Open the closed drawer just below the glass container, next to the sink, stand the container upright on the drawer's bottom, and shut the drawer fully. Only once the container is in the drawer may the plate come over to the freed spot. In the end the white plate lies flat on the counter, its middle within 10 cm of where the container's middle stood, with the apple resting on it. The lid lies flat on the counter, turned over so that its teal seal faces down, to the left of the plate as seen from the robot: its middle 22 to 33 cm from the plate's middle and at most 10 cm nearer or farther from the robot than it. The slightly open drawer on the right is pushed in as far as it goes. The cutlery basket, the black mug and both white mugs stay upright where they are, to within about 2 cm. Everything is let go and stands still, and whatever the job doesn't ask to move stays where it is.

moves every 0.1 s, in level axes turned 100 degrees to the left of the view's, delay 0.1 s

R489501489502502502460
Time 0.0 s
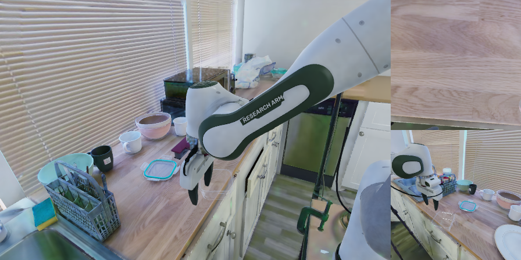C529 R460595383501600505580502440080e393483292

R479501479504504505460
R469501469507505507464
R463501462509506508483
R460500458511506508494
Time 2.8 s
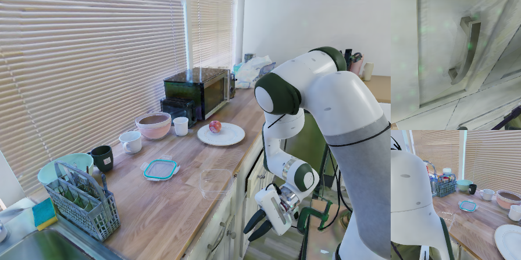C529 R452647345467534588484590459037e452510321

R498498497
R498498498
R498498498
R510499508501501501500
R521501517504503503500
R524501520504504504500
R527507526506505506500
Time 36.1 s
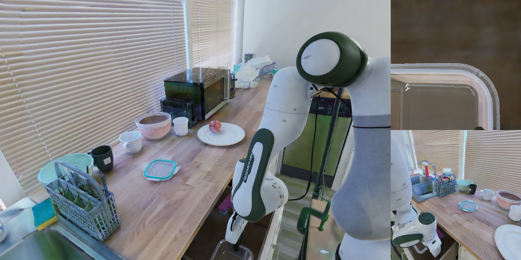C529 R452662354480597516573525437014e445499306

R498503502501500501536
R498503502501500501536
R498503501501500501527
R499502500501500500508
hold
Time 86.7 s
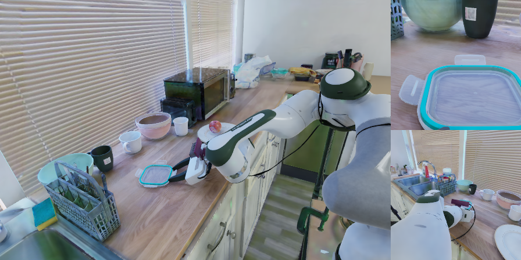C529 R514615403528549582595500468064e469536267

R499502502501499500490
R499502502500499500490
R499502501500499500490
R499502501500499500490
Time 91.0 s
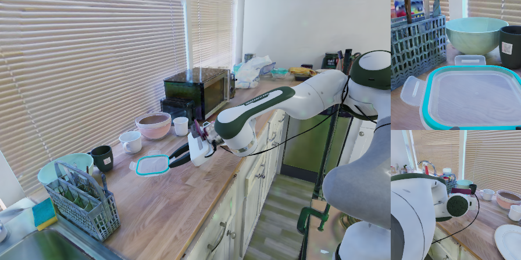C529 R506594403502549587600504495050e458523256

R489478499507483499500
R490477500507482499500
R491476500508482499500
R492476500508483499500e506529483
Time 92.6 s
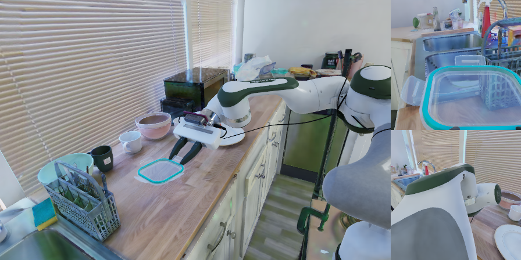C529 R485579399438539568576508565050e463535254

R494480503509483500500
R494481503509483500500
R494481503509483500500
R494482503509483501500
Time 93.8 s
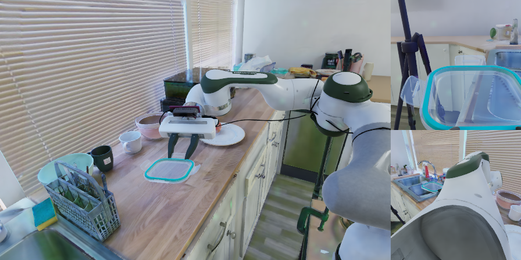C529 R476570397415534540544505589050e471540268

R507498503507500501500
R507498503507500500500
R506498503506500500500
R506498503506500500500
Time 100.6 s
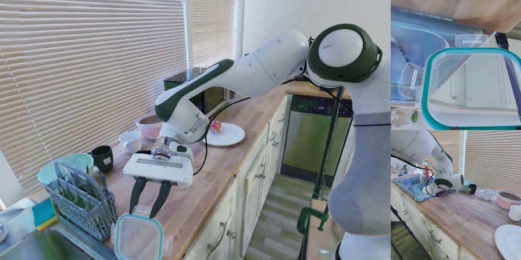C529 R438580425415533541457501410050e445499306

R538515481500501503500
R536521482499501503500
R534526483499501504500
R533529484499501503500
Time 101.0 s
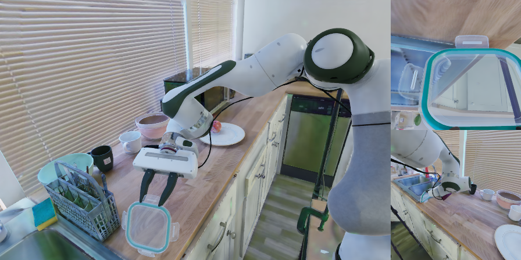C529 R450585419416534542456501410050e450503304

R532532484499500502500
R530535485498500500500
R528538486497500497500
R525543487496500495500
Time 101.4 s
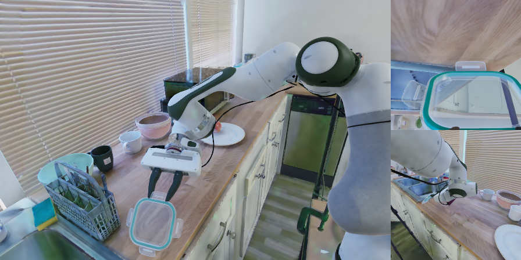C529 R458591415416534542456501410050e455507303

R522546489495500494500
R519548491494500492500
R516549493494500491500e507510511
R511540496495501493500
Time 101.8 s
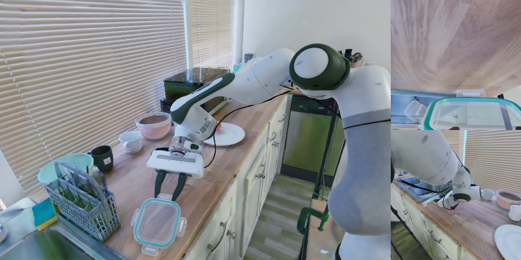C529 R464601411418541540457501410050e458510303

R511536495496501494500
R513532494496501494500
R515530493496501495500
R513527494497501495500
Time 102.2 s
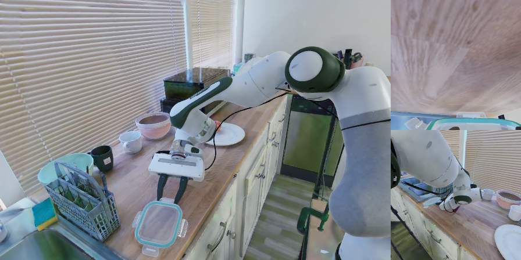C529 R466606410419544539457500410050e458511305

R514524495497502496500
R513522495497502497500
R513521495497502497500
R514520495498502498500
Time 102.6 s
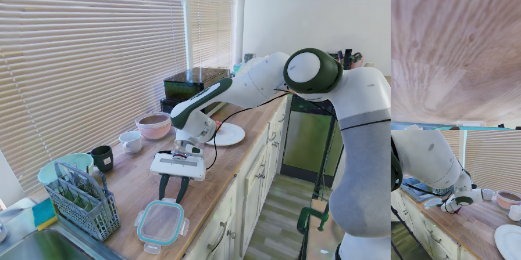C529 R469608409420547538457501410050e459512305

R513519495498501498500
R513519495498501498500
R510518496
R507516497
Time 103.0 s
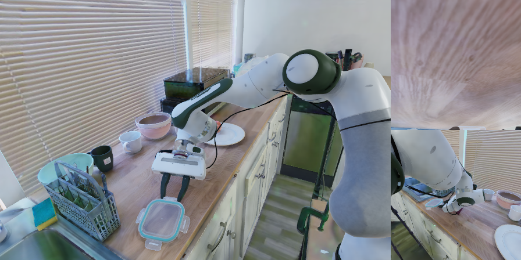C529 R472609408421548538457501410050e460513305

R505515497
R504514498
R503513498
R502510499
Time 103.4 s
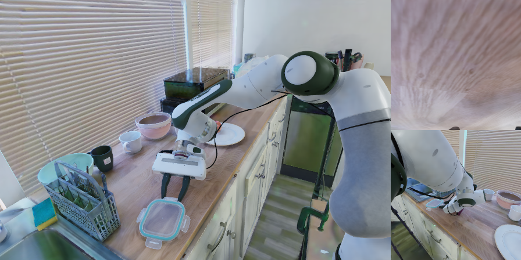C529 R472611408421548538457500410050e460514305

R502508499
R501506499
R501505500
R501505500
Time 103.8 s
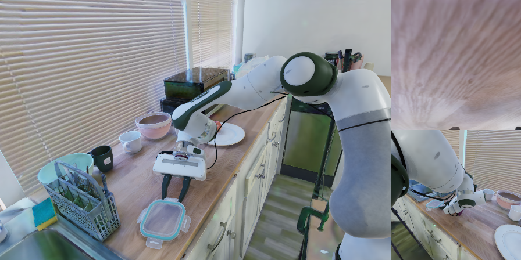C529 R473612407421548538457500410050e461514305

R501505500
R501505500499501499529
R500505500499501499529
R499503501499501500518
R499502501
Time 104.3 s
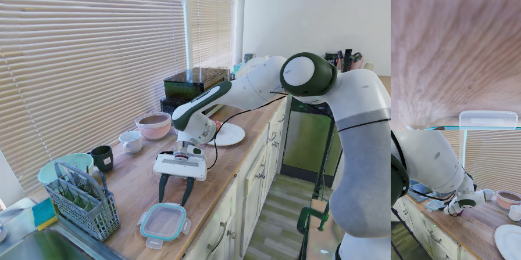C529 R473613407421549538457500410078e461514305

R499501502
R499501502
R499501502
R512490494
R526479486499501499500
R536466480496501493500
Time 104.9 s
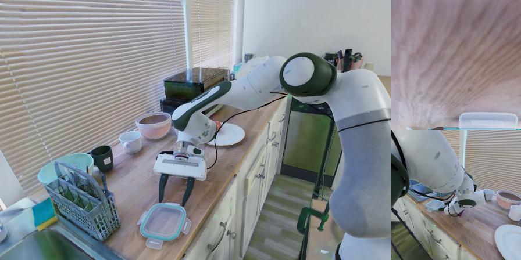C529 R476612406422550538457501410078e460514305

R541455475493501488500
R539449474489501483500
R534447474487500479500
R531449473485500477500
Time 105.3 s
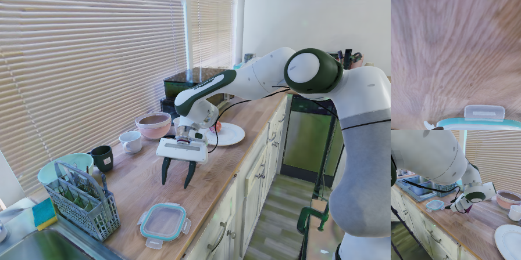C529 R490602401431563536456502410078e456509303

R531452471485501477500
R531461468486502480506
R531470467487503483506
R530477467488503486500
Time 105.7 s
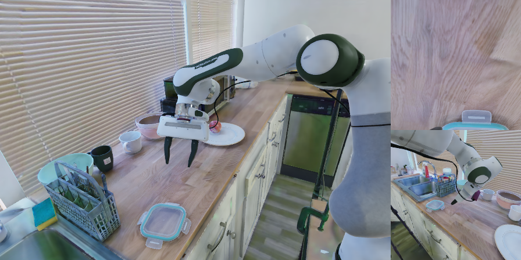C529 R502589394449582527456502410083e447501304

R531485467489503488500
R532490468491504490500
R533492468491504491500
R522495477494504494500
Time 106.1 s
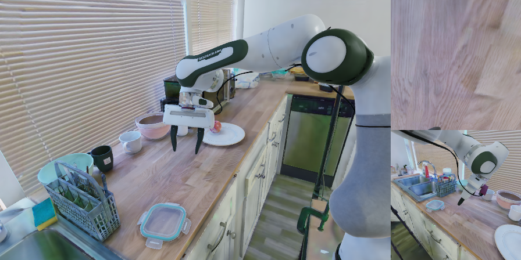C529 R513586385461590521454500411083e444498303

R522496477494504495500
R524497476494504494500
R530497472494504493500
R522497479495504495500
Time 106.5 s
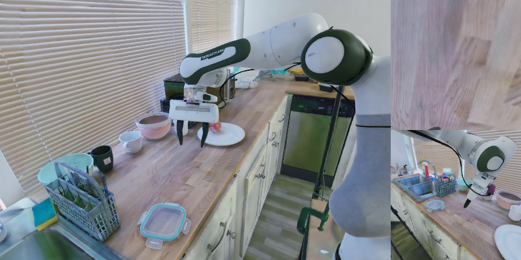C529 R523585377469594516452499413083e444498303

R525498479496504494500
R527499478495504494500
R533500475495505493500
R525501482496504495500e502502503
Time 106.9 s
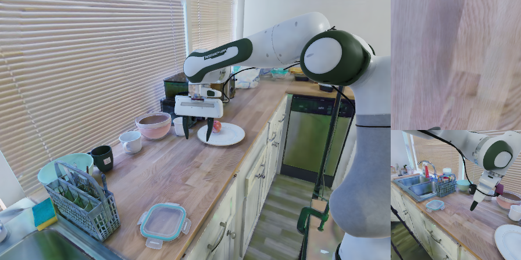C529 R530584370475596512450498414083e445499302

R527502482497505495500e504503503
R530503481496504494500
R535502477495504493500
R527502483497503495500
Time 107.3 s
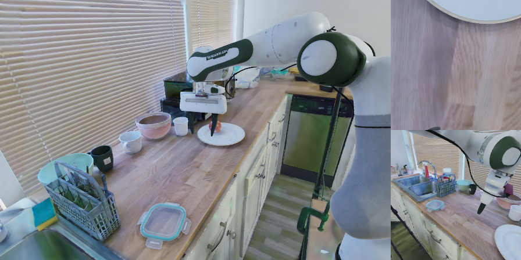C529 R539584363483598508446498416083e446499303

R528503483497504495500
R531504481496504494500
R536504477495504493500
R527504484497504495500
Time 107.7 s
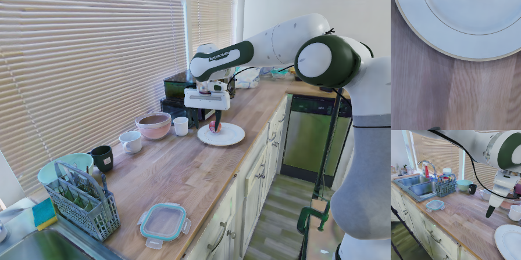C529 R548583356490599504444498417083e447500302

R529504483497504495500
R532504481497504494500
R537504477496505493500
R528504484497504495500
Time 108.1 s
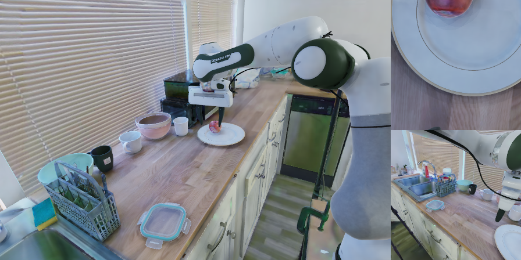C529 R558583349497600500442498419083e450502302

R529505483497504494500
R532506481496503493500
R537506477495504492500
R528506483497503495500
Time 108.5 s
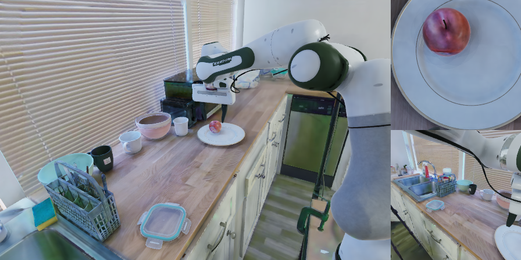C529 R567583342505600495440499420083e452504302

R530507482497503494500
R533507480496502493500
R537508475495502491500
R528508482497502494500
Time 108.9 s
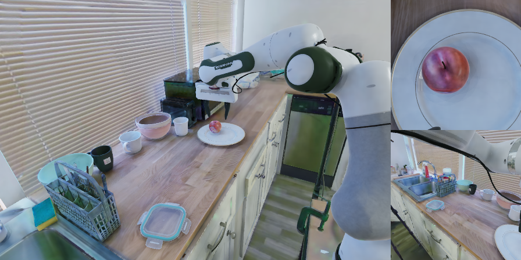C529 R576583335512599490439499421083e455507301

R529509481497502493500
R532509479496502492500
R537509475495502490500
R528509481496501493500
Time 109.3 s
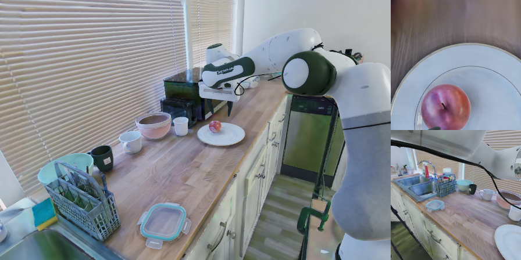C529 R586584327522596484439501421083e458510301

R529510480496501493500
R532511478496501493500
R537511474495501491500
R529511480497501493500e512515504
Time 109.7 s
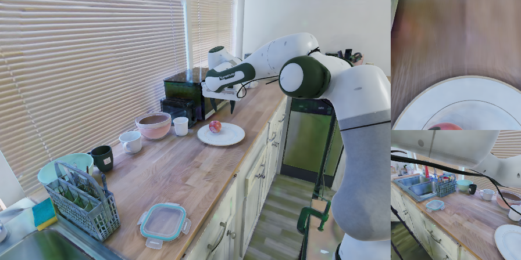C529 R595585320530593479439502421083e460513301

R529516480497501494500e514519504
R530520480497501495500
R532522479497501495500
R527520482498500496500
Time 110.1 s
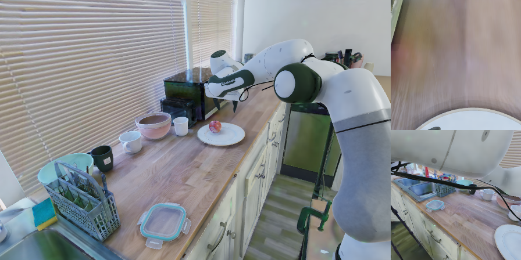C529 R603589314535590475439502421083e464518302

R525521483499500497500
R522520486499500498500
R519519487
R517518488500500499500
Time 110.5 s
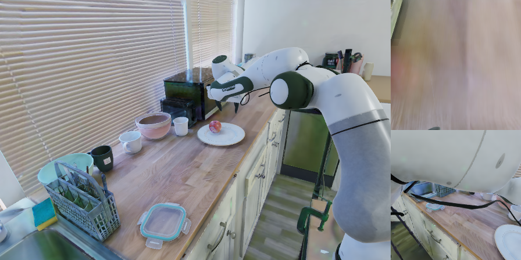C529 R608593310537589473438502421083e467523302

R515517489
R513515490500499499500
R512513490
R511513491
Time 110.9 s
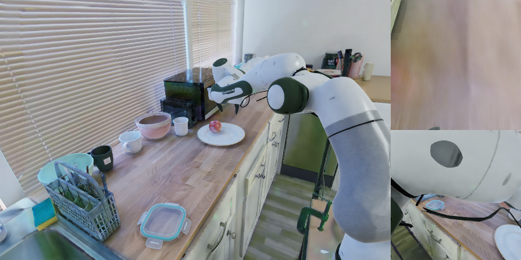C529 R611595309538588473438502421083e469527302

R510513491
R510513490500499500500
R507512491
R505510492
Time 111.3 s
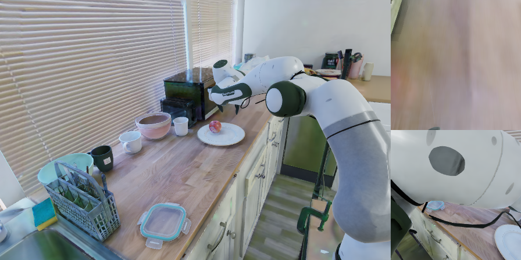C529 R613597307539588472438502421083e470529302

R504509494
R503507495
R502507495
R502507495
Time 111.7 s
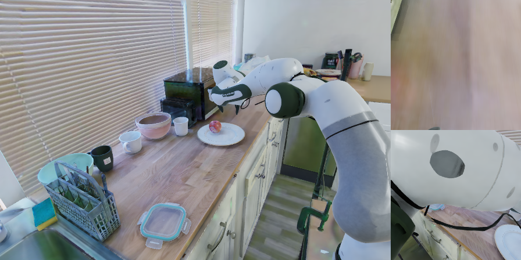C529 R613597307539588472439502421083e471530302

R501508495
R501508495
R504522493
R506536491
R509548490
R511555488
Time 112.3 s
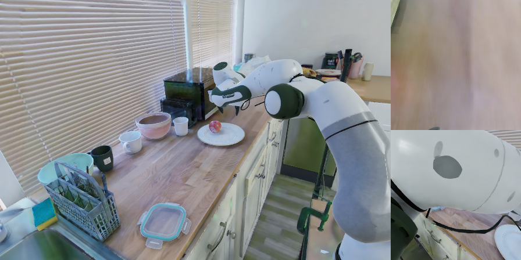C529 R614602307539588472439501421083e472533302

R504547494
R497535499
R488520505
R479509509
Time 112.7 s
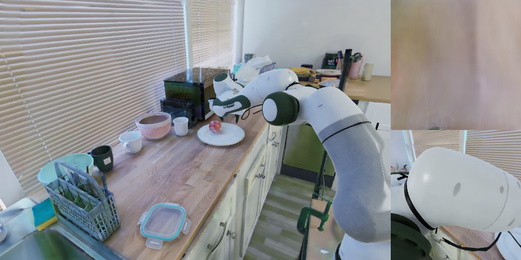C529 R615613307539588472440502420083e474537302

R471504512502501501500
R464502512
R454501513502501503500
R446501515502501504500
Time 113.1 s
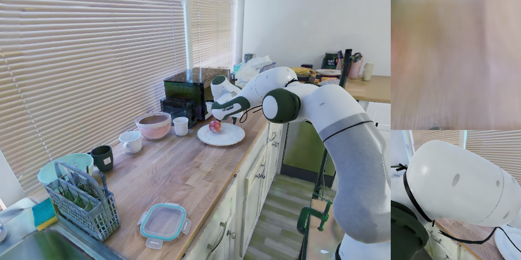C529 R611613312541587473441503419083e472532303

R448503512503501505500
R444504515503501505500
R441505517503501505500
R446507514503501505500
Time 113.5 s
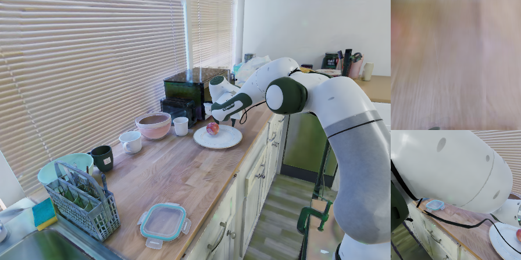C529 R601612318539588474442502419083e466522304

R442507516503501506500
R439507518503500506500
R445508515503500505500
R442507517503500506500
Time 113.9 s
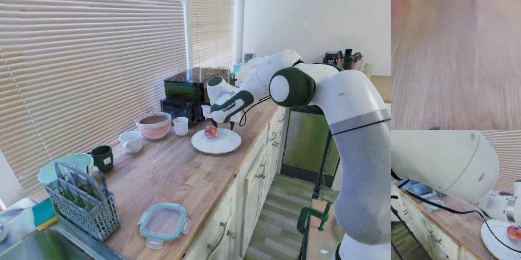C529 R592612323537590476442502418083e462516305

R440508518503500506500
R446507514503500505500e474471502
R443507516503500505500e472471503
R440507518503501506500
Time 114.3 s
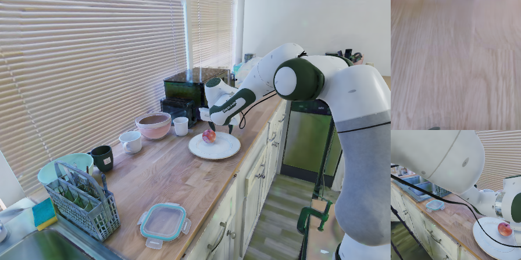C529 R583612328536591477444501417083e457510306

R445507515503501506500
R442507516504501506500
R440507517504501506500
R446507513504502506500
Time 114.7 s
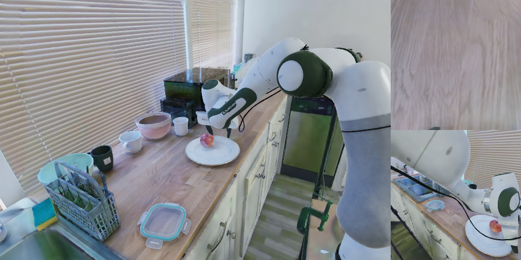C529 R573612334534591478445500416083e452505307

R443507516505502506500
R440507519505501506500
R446507516505501506500
R442506518505501506500
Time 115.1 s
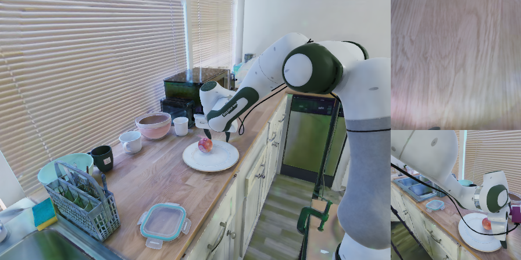C529 R562613340531593480446499416083e446500307

R440506519505501506500
R446506516504502506500
R443506517504502506500
R443505518504502506500
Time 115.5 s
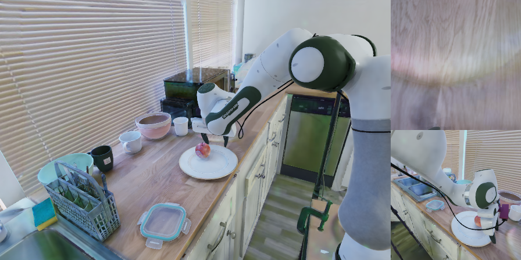C529 R552613346529594481447500415083e441497308

R447505515504502506500
R449504514504502505500
R452504511503502505500
R456504509503502505500
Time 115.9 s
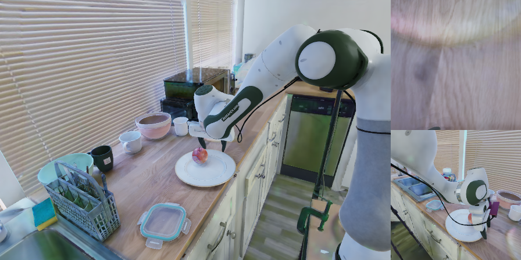C529 R543613351527595483448500414083e437495308

R460505506503502504500
R464505505502503504500
R467505503502503504500
R469504503502503504500
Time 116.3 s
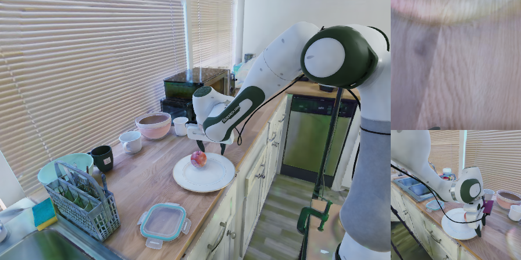C529 R538613353527595483448500414083e435493308

R470505503502503504500
R470505503502503503500
R469505503502503503500
R470505502502502503500
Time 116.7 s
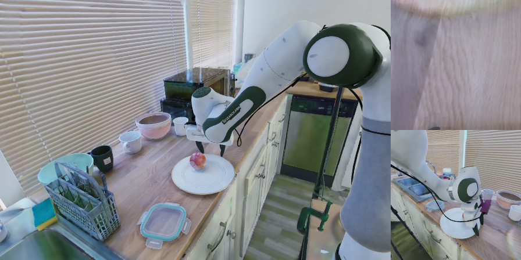C529 R536613354527595484448500414083e433493308

R473505501502502503500
R477505499502502503500
R479505498502503503500
R480505498502503503500
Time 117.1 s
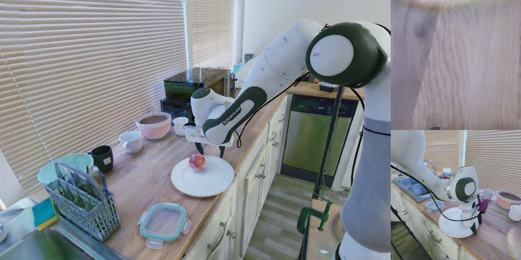C529 R534613355527595484448500414083e432492308

R481505498502502503500
R481505498502502503500
R481505498502502503500
R481505498502502503500
R477506498502502503500
R476506499502502503500
R478505499
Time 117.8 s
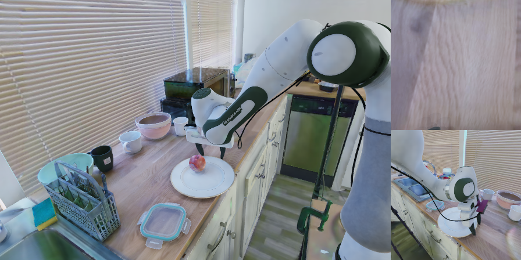C529 R531613355525596484448500415083e431492308

R481504500
R483505500
R484505500
R487504500
